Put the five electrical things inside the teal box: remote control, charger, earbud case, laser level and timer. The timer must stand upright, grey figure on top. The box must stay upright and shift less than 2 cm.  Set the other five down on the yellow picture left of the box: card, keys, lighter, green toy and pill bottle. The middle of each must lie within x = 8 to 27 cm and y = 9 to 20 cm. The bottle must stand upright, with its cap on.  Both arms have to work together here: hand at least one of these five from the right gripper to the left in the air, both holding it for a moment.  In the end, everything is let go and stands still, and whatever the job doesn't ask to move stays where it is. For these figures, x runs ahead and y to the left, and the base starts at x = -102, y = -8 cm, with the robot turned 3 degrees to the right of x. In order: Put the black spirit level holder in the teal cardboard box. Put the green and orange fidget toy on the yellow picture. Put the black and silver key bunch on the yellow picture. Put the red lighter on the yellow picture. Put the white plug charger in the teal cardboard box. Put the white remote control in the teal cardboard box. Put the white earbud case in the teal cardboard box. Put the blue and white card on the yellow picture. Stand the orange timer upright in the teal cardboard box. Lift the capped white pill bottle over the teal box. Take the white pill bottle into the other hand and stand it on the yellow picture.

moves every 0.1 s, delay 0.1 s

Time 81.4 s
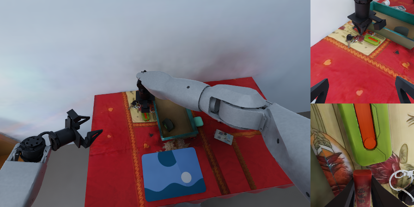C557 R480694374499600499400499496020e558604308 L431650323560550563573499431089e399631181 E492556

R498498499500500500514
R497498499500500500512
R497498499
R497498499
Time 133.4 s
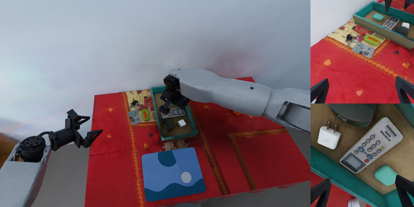C557 R527670357513599503422508562086e611598299 L435647320559550563574499432089e405628177 E492556

R578499505503530496500
R577497507503530496500
R576497504502530497500
R577500502502531496500
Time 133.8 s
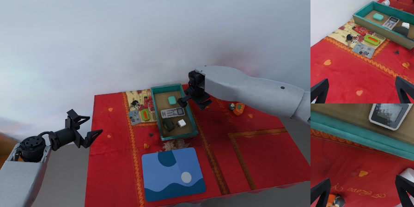C557 R556669360518598501455508589086e628594292 L435647320559550563574499432089e405628177 E492556

R577501502502531496500
R576500503502530496500
R577499504502530496500
R575499503503530496500
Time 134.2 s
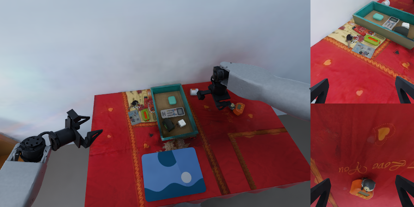C557 R583669361521598495496506600086e640591284 L435647320559550563574499432089e405628177 E492556

R571500502503530496500
R563504501502528496500
R556507501501527497500
R537512499501518498500
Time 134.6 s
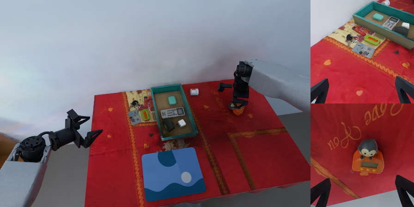C557 R609668364522597490536501593086e647589277 L435647320559550563574499432089e405628177 E492556

R525521496500513498500e488538480
R512528491498508499500e487533486
R504531488497505500500e488525490
R501524489497502500500
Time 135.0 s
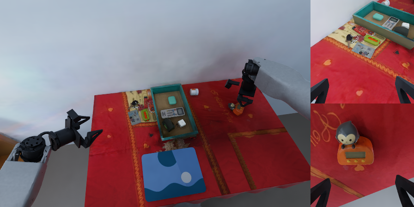C557 R617672365522597489549498587086e645597273 L435647320559550563574499432089e405628177 E492556

R499510495
hold
R501496502
R500497501
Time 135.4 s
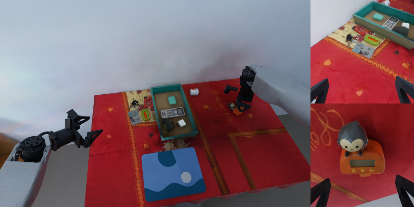C557 R618678363523596486550500586086e643601272 L435647320559550563574499432089e405628177 E492556

R500497501
R501498501
R501498501
R500497500
R500498500
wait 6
R500501500
R500503500500500499500
R500510498496499492500
R499516498492499486500
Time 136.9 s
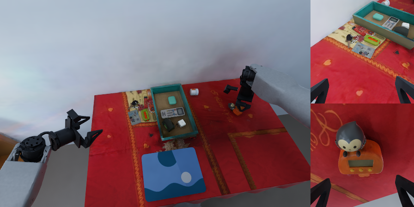C557 R619678363525596486550499587086e642601273 L435647320559550563574499432089e405628177 E492556

R494520499489500482500
R489519500487500480500
R490515503490499483500
R494506506492501485500e451482528 L498496500
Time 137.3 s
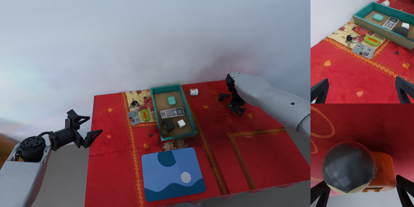C557 R619688360548583473549501587086e630605280 L435647320559550564574500432089e405627177 E492556

R496496508497501491500 L500495500
R494493505 L501496501
R499496501500500500468
R502499499500501500468 L500504500
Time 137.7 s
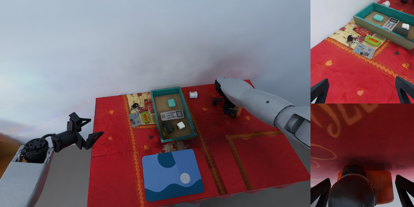C557 R619696365556577469549500587081e621609290 L436652322559550564574499433089e409629179 E492556

R502499499500501500480 L500504499
R500499499500500500488 L500502500
R500499498500500500488
R500499498500500500488
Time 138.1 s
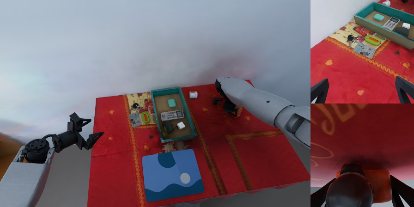C557 R619696365555577469549500587067e621609290 L436653322559550564574499433089e409629179 E492556

R502499498
R502499499
R501499499
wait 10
R500492500
R500486500
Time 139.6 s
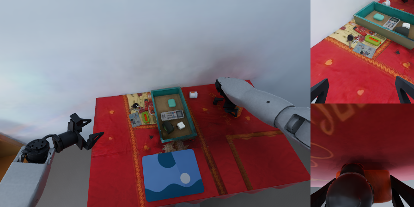C557 R620696365555577469549500587067e621608289 L436654322559550564574499433089e409628179 E492556

R494468502501500502490 L500497500
R488453504502499504490 L500495500
R473442509504498510490 L499495500
R462437515507498513490 L499496501
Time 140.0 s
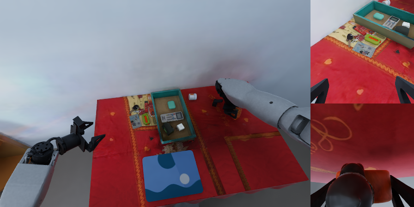C557 R615691360552580469548503588067e622605285 L434658320559550563573499432089e407627177 E492556

R447452515508497519490 L500498501
R437471510507495522490
R430493504506493524490 L501504499
R426503502507492526490 L501506499
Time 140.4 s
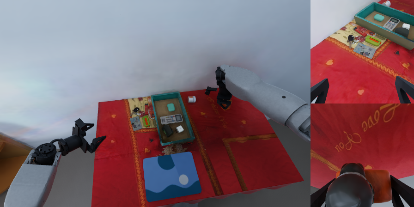C557 R598685367529594481544505590067e627610283 L436666320559550563573499432089e411632177 E492556

R421504503507492527490 L501505499
R420502504507492527490 L500503499
R417501507508492528490
R414500507508492530490
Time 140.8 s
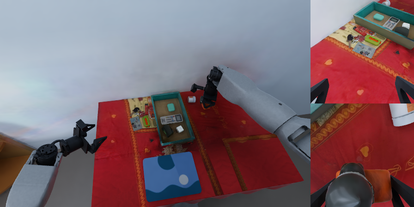C557 R570687371494600494532508595067e619620277 L437668320559550563573499432089e411632177 E492556

R415500506507492529490
R417500505507492528490
R421499506507493527490
R424499507507493527490
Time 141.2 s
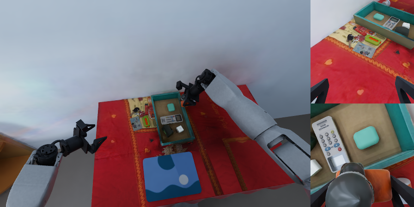C557 R539687374456590503518505598067e605629274 L437668320559550563573499432089e411632177 E492556

R431503507506494524490
R436505506505495522490
R454509504504496515490
R469512504502498509490 L500498500
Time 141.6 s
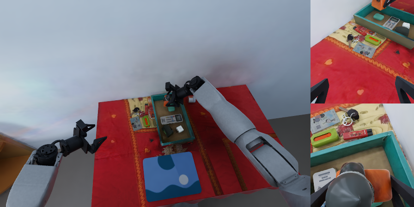C557 R515691376430572505509501600067e590634273 L437668320559550563573499432089e411632177 E492556

R485509505501499505490 L500498500
R494504507
R497498506
R496495506
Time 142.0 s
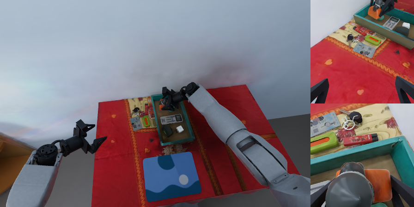C557 R511698376427568504507502600067e583634274 L437668320559550563573499432089e411632177 E492556

R495492506
R495491506 L500498500
R495490505
R496491505
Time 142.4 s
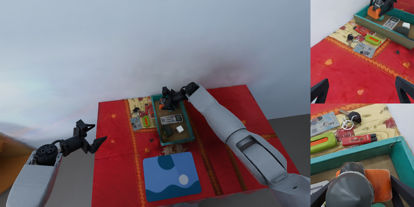C557 R510698376427568504507501600067e583634274 L437668320559550563573499432089e411632177 E492556

R496491505 L500498500
R496492504 L500498501
R496492504 L500498501
R497494502
R499496501 L500498500
R500498501 L500498500
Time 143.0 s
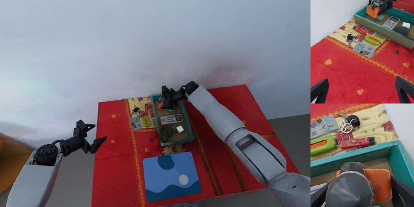C557 R510697377426567505507501600067e583634275 L437668320559550563573499432089e411632177 E492556

L499498500
R500497500 L499498500
R500497500 L500498500
L500498500
hold
L500498500
R500503500 L500498500
R499508500
R498519500
R497527500 L500498500
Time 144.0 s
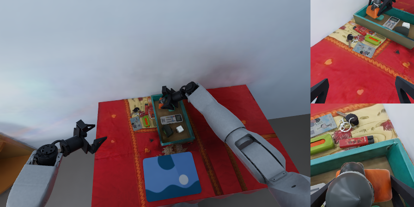C557 R510699378426567506508500600067e582633275 L437668320559550563573499432089e411632177 E492556

R497526500 L500498500
R496520499 L500498500
R497511499
R497503501
